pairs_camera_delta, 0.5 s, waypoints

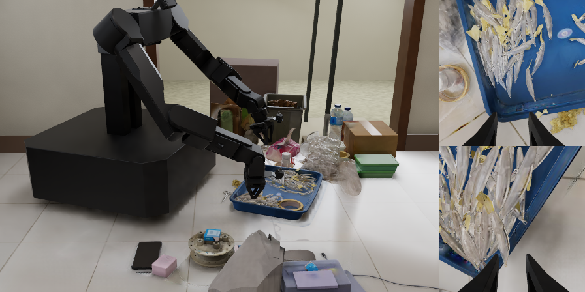R 126 180 1826, -2 85 52, 9 52 -85, 25. L 205 -21 2094, 31 93 19, -57 34 -75, 28. Camera 876, 0 -94 -34

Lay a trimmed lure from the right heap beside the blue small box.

R: position x=+1 y=-3 z=+9 rotation rx=+0.8 ry=-0.6 rz=-0.2 grip=+1 | L: position x=+0 y=+0 z=+0 grip=+1
